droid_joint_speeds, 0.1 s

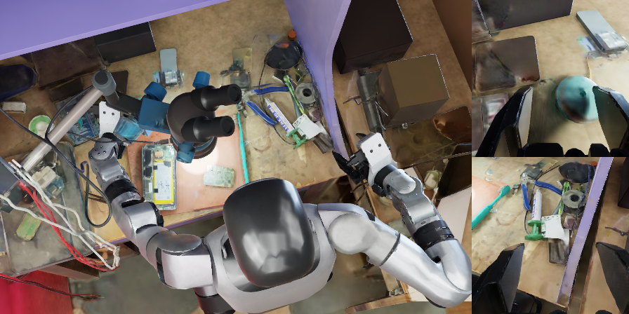R joints 62 -52 -33 -44 55 11 16, 164 -232 139, 79 29 -54, 34 -94 -1, 59. L joints -43 28 2 60 -12 0 -41, 415 189 22, 78 -45 -44, -47 -88 8, 49. Camera -104 81 1288, 26 -7 -96, -27 -96 0

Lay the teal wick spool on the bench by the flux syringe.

[0.00, 0.00, 0.00, 0.00, 0.00, 0.00, 0.00, 0.26, -0.11, -0.01, -0.09, 0.11, 0.08, -0.01, -0.05, 0.26]
